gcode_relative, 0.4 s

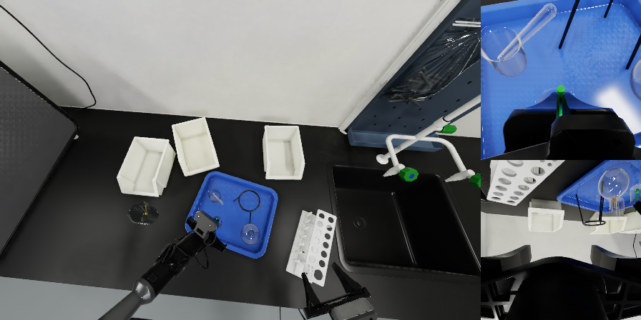R 236 -230 219, 86 29 -41, -32 95 0, 85. L 364 88 72, 60 -37 -71, -51 -86 3, 3. Camera 280 -5 776, 45 2 -89, 7 -100 1

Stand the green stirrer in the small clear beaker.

T1 G91 G1 X0.0 Y0.0 Z0.0 A0.0 B0.0 C0.0 S85.6
T2 G91 G1 X-0.4 Y-0.7 Z-0.8 A0.2 B0.2 C-0.3 S16.2
